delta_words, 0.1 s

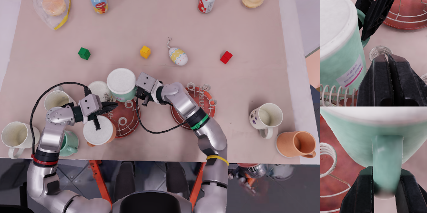R -60 737 244, -73 64 22, 36 10 93, 15. L -132 682 184, 84 42 35, 37 3 -93, 3. Camera 853, 2 97 26, 100 -2 0

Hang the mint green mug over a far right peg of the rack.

R left 3 down 7 tipaway 2 ccw 1 tipright 1 close 15 L left 4 down 9 near 1 tipnear 2 ccw 1 open 1
